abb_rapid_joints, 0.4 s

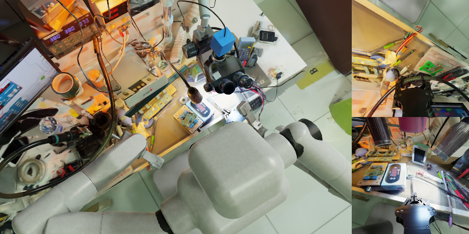R joints -69 22 1 -132 12 2 -2, 227 -226 19, 84 19 -51, 23 -97 0, 4. L joints -111 55 127 -134 19 23 -74, 324 225 92, 30 17 -94, -51 86 0, 60. Camera 75 125 1131, 21 -13 -97, -52 -85 0
T_ROB_R: MoveAbsJ [-69.5,22.3,1.4,-131.5,12.3,1.6,-1.6], vmax, fine, tool0;
T_ROB_R: g_MoveTo 3.8;
T_ROB_L: MoveAbsJ [-111.0,54.5,126.8,-133.9,18.5,22.8,-74.3], vmax, fine, tool0;
T_ROB_L: g_MoveTo 60.4;

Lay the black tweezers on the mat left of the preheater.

T_ROB_R: MoveAbsJ [-66.1,25.5,0.4,-136.0,10.2,-1.7,-4.7], vmax, fine, tool0;
T_ROB_R: g_MoveTo 0.0;
T_ROB_L: g_MoveTo 60.8;
